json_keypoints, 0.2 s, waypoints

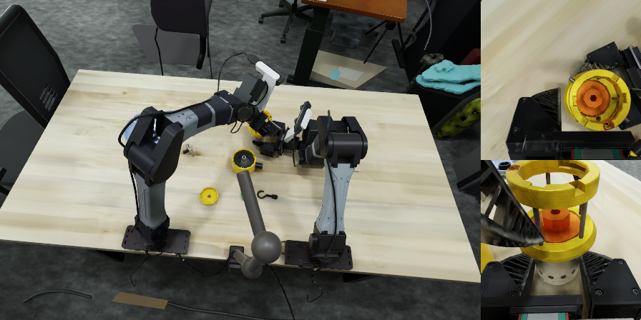R 417 -43 30, 31 94 -16, 95 -32 0, 56. L 421 -52 122, 50 -39 -77, -67 -74 -6, 92. Camera -170 -8 846, 50 3 -87, 9 -100 2
{"right": {"points": [379.0, -155.4, 49.6, 380.6, -31.0, 30.3, 452.5, -55.1, 30.4]}, "left": {"points": [361.6, -4.6, 215.0, 383.6, -93.2, 119.0, 459.0, -10.0, 125.3]}}

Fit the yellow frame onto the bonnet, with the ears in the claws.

{"right": {"points": [380.7, -157.1, 46.7, 404.9, -40.1, 26.3, 437.6, -52.0, 26.4]}, "left": {"points": [362.6, -3.7, 214.7, 386.9, -94.4, 121.2, 457.2, -6.4, 121.9]}}
